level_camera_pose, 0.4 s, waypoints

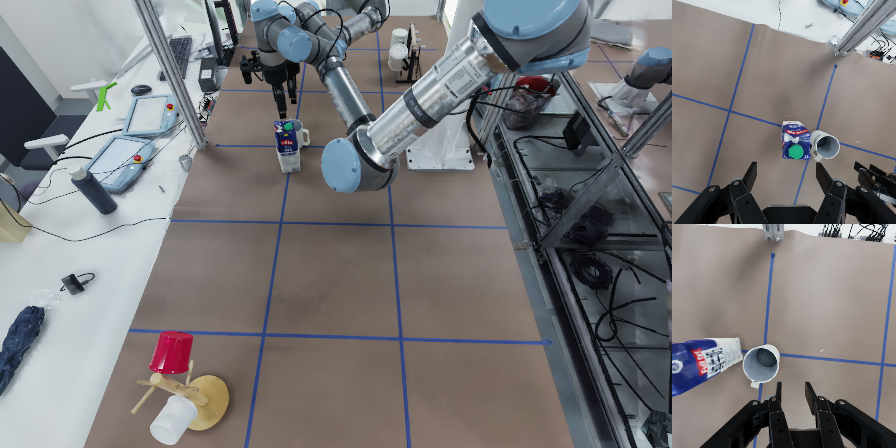R -176 829 1204, 0 100 0, -6 0 100, 38. L -190 720 981, 0 100 0, -24 0 97, 87. Camera 1008, -1 82 58, 100 1 0
R456707551500600500494500600038 L452680495500600500476500597087

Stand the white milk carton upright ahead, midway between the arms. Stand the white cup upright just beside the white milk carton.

R456708551500600500494500600038 L452680495500600500476500597088
